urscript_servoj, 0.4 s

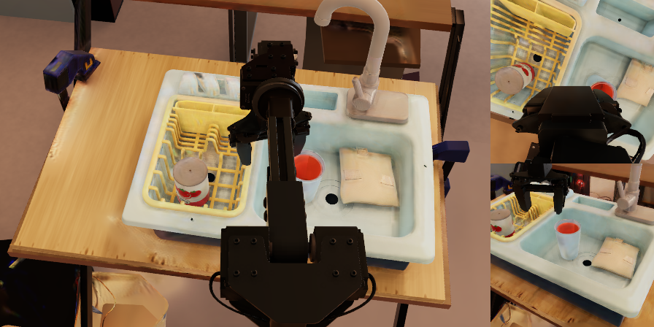R joints 7 -3 13 0 76 -14, 293 31 133, 1 1 -100, 34 -94 -1, 51. Camera -160 5 744, 57 7 -82, 12 -99 0
servoj([0.1259, -0.0517, 0.2248, -0.0005, 1.3333, -0.2413])
rq_move(3)

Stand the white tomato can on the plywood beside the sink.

servoj([0.3388, -0.0490, 0.2250, -0.0076, 1.3366, -0.0927])
rq_move(0)
